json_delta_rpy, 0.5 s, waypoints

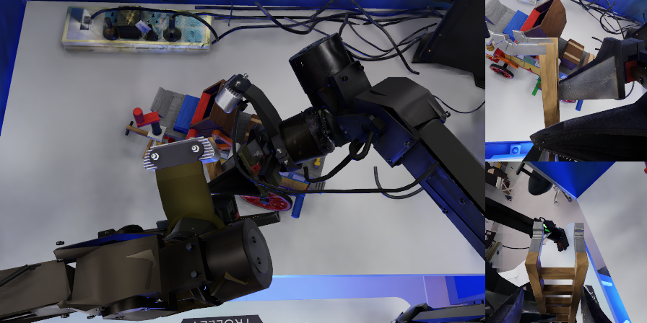R 199 -1 305, -22 83 -51, 66 -26 -71, 48. L 173 -2 295, 65 -26 -71, 2 -93 36, 8. Camera -4 10 856, 38 -7 -92, -4 -100 6

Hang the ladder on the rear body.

{"right": {"position": {"x": 3.1, "y": 0.2, "z": -2.3}, "rotation": {"roll": -0.5, "pitch": -0.7, "yaw": -0.7}}, "left": {"position": {"x": -0.1, "y": 0.2, "z": -0.3}, "rotation": {"roll": -0.1, "pitch": 0.0, "yaw": 0.0}, "grip": 0.00}}
